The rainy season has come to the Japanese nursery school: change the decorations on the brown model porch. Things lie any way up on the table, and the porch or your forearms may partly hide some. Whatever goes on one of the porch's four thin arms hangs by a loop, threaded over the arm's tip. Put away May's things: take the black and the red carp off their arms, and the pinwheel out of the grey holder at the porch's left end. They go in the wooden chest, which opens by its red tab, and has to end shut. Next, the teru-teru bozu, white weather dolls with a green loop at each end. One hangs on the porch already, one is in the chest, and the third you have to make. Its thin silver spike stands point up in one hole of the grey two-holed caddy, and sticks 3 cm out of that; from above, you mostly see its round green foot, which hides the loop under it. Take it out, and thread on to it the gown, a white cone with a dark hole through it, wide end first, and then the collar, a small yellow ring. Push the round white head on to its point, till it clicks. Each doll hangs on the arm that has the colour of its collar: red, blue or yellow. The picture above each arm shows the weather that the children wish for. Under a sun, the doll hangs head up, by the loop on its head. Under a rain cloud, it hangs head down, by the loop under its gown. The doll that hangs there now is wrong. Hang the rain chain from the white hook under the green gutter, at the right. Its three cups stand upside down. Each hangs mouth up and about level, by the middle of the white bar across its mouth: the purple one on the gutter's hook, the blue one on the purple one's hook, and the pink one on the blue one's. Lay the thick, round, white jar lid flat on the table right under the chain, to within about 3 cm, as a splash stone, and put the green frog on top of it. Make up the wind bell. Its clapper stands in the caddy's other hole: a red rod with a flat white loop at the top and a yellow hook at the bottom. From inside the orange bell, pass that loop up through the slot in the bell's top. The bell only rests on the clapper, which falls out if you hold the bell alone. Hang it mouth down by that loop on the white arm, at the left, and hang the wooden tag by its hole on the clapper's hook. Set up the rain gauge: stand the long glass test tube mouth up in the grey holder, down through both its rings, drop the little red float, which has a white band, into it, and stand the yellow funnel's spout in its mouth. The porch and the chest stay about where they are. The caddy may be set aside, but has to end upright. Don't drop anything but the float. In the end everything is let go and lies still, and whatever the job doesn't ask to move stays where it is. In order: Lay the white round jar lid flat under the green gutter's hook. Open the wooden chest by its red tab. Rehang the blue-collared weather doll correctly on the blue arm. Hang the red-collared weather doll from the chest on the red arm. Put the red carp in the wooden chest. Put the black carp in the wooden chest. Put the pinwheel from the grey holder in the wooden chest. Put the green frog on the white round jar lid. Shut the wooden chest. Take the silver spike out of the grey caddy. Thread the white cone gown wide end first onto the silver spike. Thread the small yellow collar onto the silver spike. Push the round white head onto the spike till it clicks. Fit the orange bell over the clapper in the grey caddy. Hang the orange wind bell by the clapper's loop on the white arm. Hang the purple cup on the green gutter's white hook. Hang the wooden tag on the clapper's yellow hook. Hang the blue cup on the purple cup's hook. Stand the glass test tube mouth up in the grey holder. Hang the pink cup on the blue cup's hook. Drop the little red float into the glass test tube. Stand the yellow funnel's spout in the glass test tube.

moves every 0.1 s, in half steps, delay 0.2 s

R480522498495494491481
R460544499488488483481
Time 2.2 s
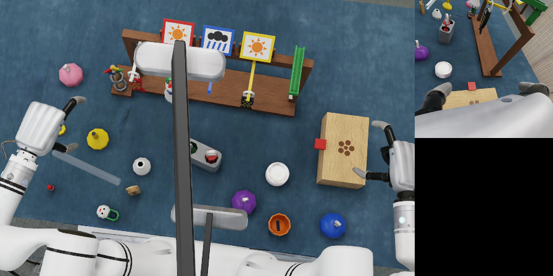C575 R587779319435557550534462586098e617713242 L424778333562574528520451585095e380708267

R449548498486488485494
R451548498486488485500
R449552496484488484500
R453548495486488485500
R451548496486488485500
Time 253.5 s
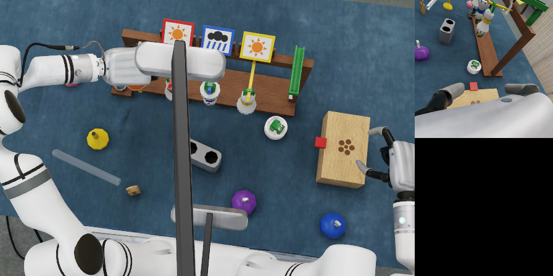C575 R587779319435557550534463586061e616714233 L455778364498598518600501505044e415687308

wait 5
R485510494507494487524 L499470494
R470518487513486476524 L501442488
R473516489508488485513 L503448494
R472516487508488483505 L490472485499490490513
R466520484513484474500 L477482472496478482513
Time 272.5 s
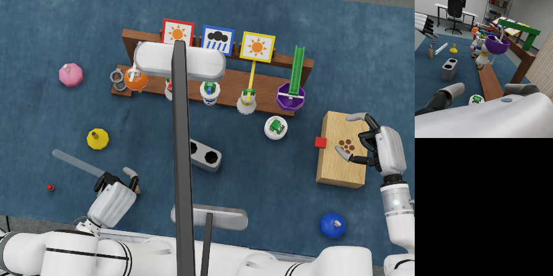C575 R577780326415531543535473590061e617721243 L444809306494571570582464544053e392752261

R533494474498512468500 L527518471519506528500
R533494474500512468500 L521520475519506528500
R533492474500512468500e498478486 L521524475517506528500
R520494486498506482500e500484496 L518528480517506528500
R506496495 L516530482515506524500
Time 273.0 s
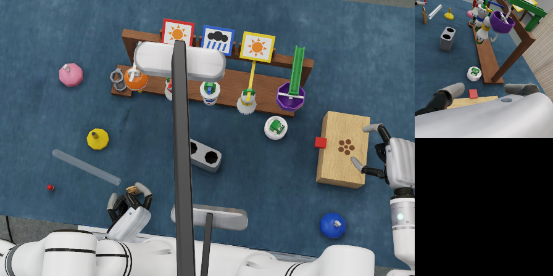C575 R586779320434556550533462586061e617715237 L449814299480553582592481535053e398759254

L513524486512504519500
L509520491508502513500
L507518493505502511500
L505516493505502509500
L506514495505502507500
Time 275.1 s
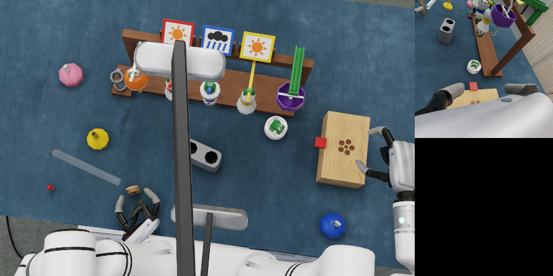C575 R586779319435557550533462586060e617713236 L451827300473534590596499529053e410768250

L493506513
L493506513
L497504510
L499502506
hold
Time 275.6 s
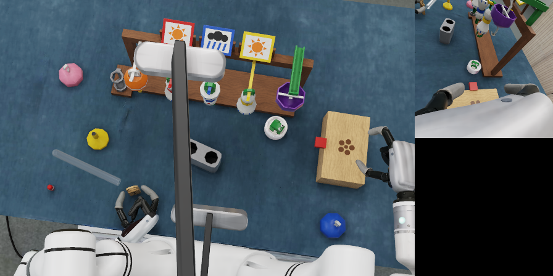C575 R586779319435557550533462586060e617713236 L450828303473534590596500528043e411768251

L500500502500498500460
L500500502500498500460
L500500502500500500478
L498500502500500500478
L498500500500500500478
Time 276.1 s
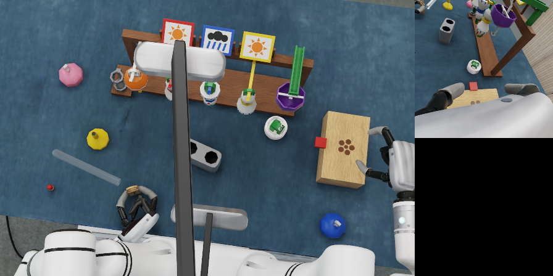C575 R586779319435557550533462586060e617713236 L450828303473534590596500529027e409767253

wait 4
L500470500
L500442500
L503446526
L506462552498504498490
L503480540
L503494544
L507502560500504502490
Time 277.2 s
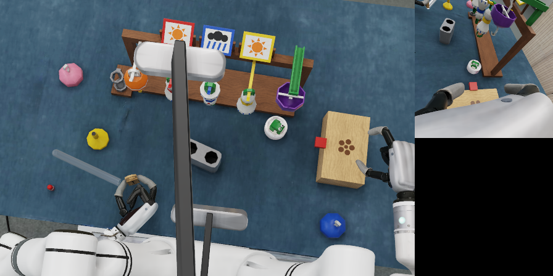C575 R586779319435557550533462586060e617713236 L450817310474534590596500528027e400761261

L504502574502504502490
L503502546
L503502546502504502490
L507504560
L504500574504504502490
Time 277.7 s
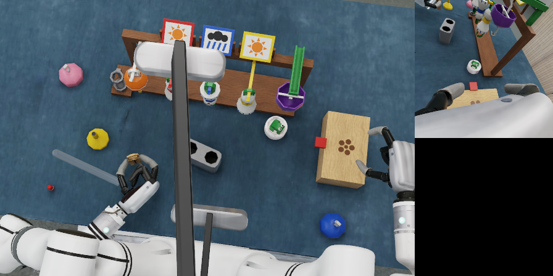C575 R586779319435557550533462586060e617713236 L452818323477534591597500525027e400759270

L505500546
L505500546
L509504559500504500490
L506502568
L507502545
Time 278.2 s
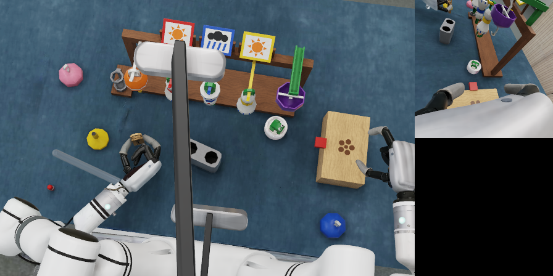C575 R586779319435557550533462586060e617713236 L453818339479533592597500523027e403759278

L508502535502504502490
L506502536
L504500536
L505502528
L505502522
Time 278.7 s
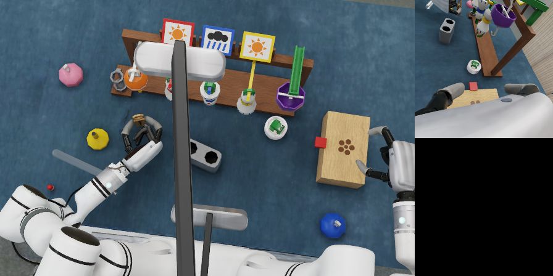C575 R586779319435557550533462586060e617713236 L454819349480532593598500521027e406758283

L504500518500502500490
L504500516
L504500514
L504502514
L504502514
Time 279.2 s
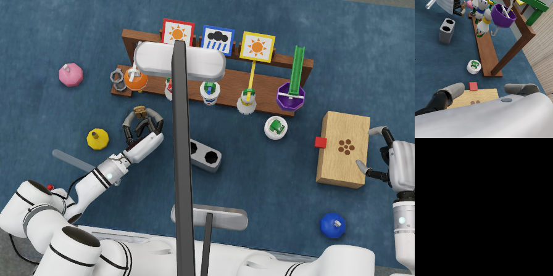C575 R586779319435557550533462586060e617713236 L454819354481532593598500520027e408759285

L503500510
L503500506
hold
hold
hold
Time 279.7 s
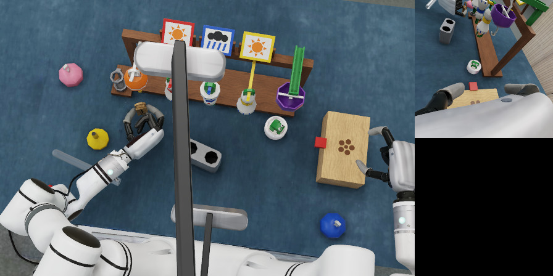C575 R586779319435557550533462586060e617713236 L454819356481532593598500520027e409759286

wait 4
L500500516500502500490
L502500532498504500490
L501498540
L501498540
L501496540
L503496540
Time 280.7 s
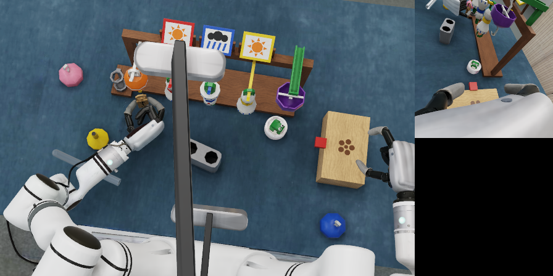C575 R586779319435557550533462586060e617713236 L455819363483533593598500518027e411758289

L501484524
L501472506
L498466500
L498466500
L497480492
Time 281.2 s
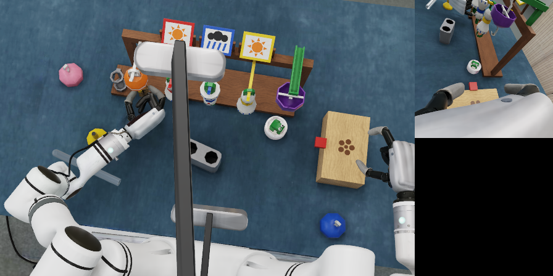C575 R586779319435557550533462586060e617713236 L455815368483533593598500518027e411756292

L498494482
L497502478
L496502480
L496500484
L497504490
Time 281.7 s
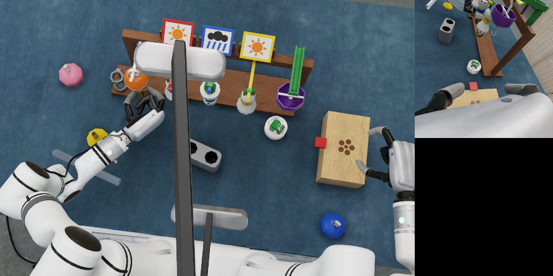C575 R586779319435557550533462586060e617713236 L455812365482533593598500519027e408752293

L498510496
L500514498
L500514496
L500508496
L500502496
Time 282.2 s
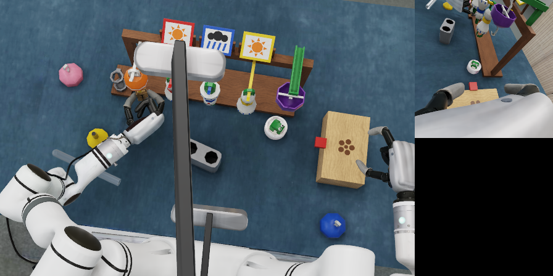C575 R586779319435557550533462586060e617713236 L455814364482533593598500519027e408754292

hold
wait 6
L498500500500500498530
L500500500500500498530
L502502500500500500519
L502502500500500500505
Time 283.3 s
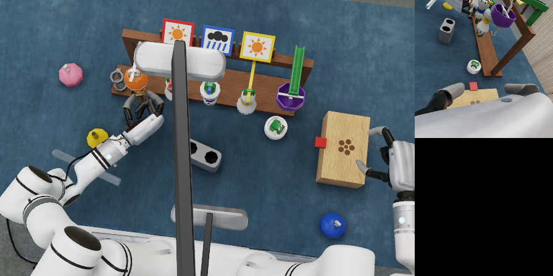C575 R586779319435557550533462586060e617713236 L455814364483533593598500518044e409754291

hold
hold
hold
hold
hold
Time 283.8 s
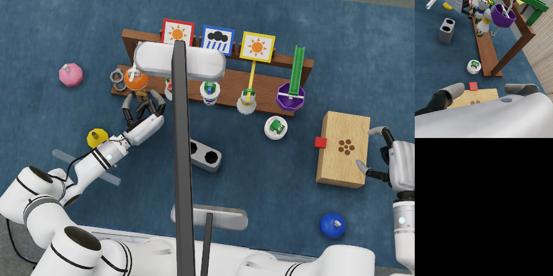C575 R586779319435557550533462586060e617714236 L455815364483533593598500518046e408754291

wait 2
R499514488502498486524 L505488473
R495528476503496471524 L510478445
R494524481502496480513 L505486453
R494522481502496480505 L492484467488498485512
R493530473502494468500 L480472470481494476512
R488536469502492466500 L475468475481492472507
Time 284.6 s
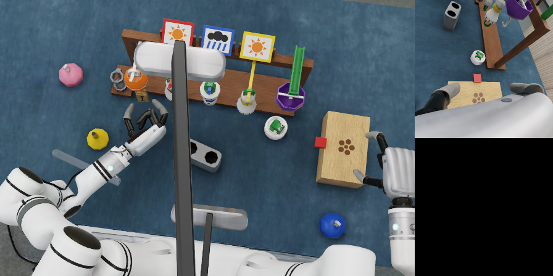C575 R586784315446568549523455586076e616718234 L456811355484536592598496519050e403751290

R489534471502492466500 L472472483478492470500
R489534471502494466500 L470474487478492470500
R489534471504494465500 L470474487481492472500
R491536471504492467500 L472474485481492472500
R491536471502492466500 L472474485479490472500
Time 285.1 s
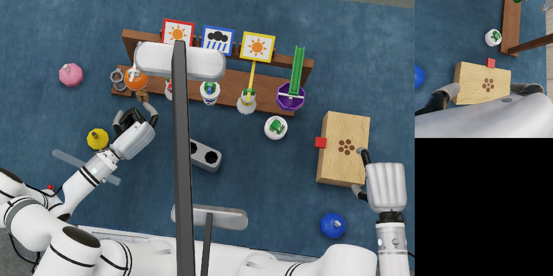C575 R584793308469582548500449586076e614725229 L450804349491557581592474528054e396744288

R492536469502494464500 L470474487479490472500
R492536469502494466500 L470474487480492470500
R494536466502494468500 L470474485480492470500
R494536466502494466500 L472474485481492472500
R494538464502492466500 L470474487481490472500
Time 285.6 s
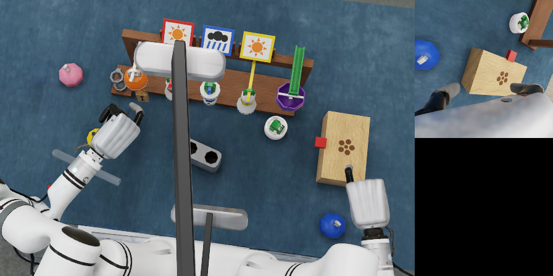C575 R583802300495587549478451584076e610733224 L444798345505573568580456541054e391736286

R492538465502492466500 L470476487479490472500
R490536465502494464500 L470476485479492472500
R486534465502494466500 L470474485481492472500
R484534468502492468500 L470474485481490472500
R482534468502492466500 L472474487481490472500
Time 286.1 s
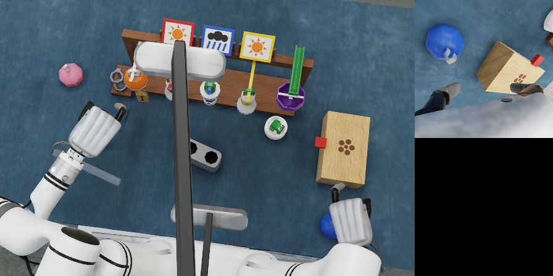C575 R582811291522583551457461582076e604741218 L438791341522582553563446556054e387728283

R478534470502492466500 L470474487481492472500
R474534471502492466500 L470476485479492472500
R472534471502492466500 L470476485479492474500
R471534471500494466500 L472476485481492474500
R473532473500494468500 L472476487483492476500
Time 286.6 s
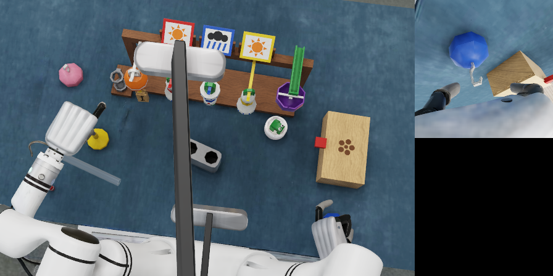C575 R578820283545570555441478577076e595749214 L431785337543582539542444571054e384719280

R475530477501494474500 L477480489484492480500
R480524482502494480500 L481484492486494483500
R487512489501498490500 L487494495493496493500
R491508491501498492500 L490496497495496494500
R491510491501498490500 L491492495493496491500
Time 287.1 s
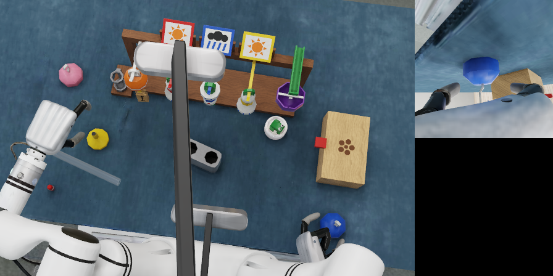C575 R574826278557558557434492575076e587756212 L427780335555578531529447580054e383712279

R489512491501498490500 L489492495493498493500
R489510491501498492500 L489494495495498494500e503490506
R491510491501498492500 L490496497495498494500
R491508493501498492500 L494494499495498494500
R491508493501496492500 L492492497495498494500
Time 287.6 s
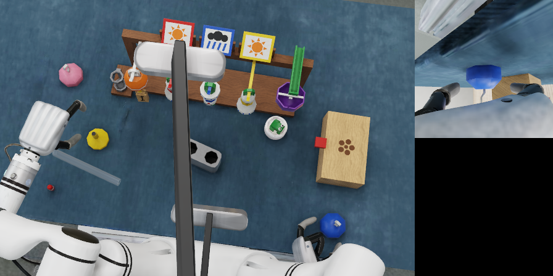C575 R572829276562552559432497574076e582759211 L425779333560574528522450584054e383710279

R491506495 L496494498
R494502497
R496500498
hold
hold
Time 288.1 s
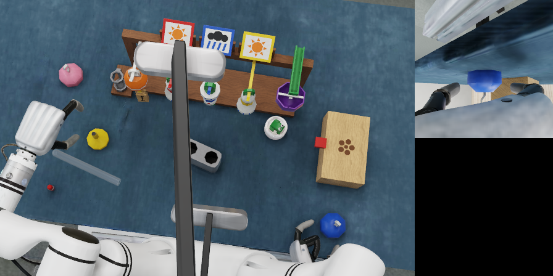C575 R571830275563550560431500573076e580761212 L424778333562573527521451585054e383709279

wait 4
R509508509
R516514516500502498500
R520512520
R516510516
R516508512
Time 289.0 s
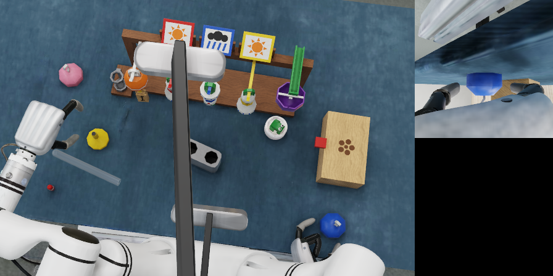C575 R573832277563550559432500573076e579762213 L424778333562574527521451585054e383709279

R511506509
R509504509500502500492
R511506511500502500492
R511508511
R511506511
